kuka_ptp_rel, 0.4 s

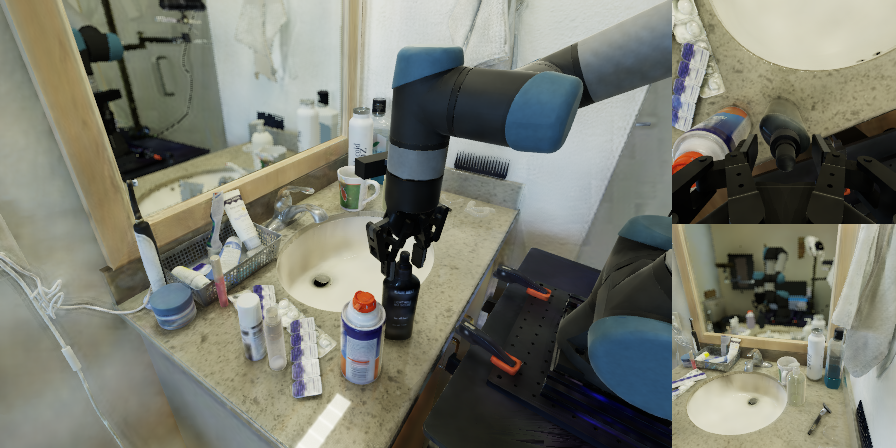R joints -184 -109 140 -121 -90 21, 307 114 156, -1 0 -100, -42 -91 0, 49. Camera 142 537 490, 49 -71 -51, -82 -57 0

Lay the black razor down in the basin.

PTP_REL {A1 0.00, A2 -1.44, A3 -1.61, A4 2.98, A5 -0.04, A6 0.00}
GRIP(49.2)
